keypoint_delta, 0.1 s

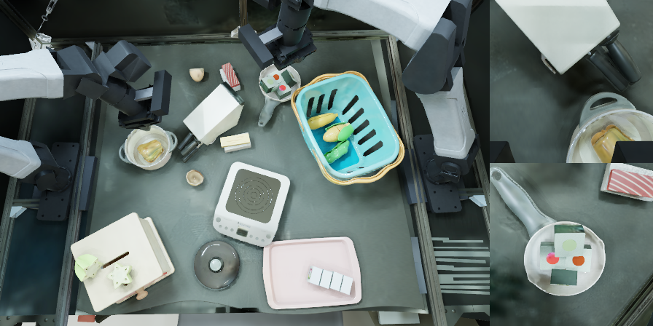R 116 631 469, -7 100 3, -53 -6 84, 46. L -257 700 312, 37 93 -2, -1 -1 -100, 26. Camera 768, -1 96 28, 100 1 0

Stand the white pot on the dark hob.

R500500500503500496498499504 L505511501503501502501499511
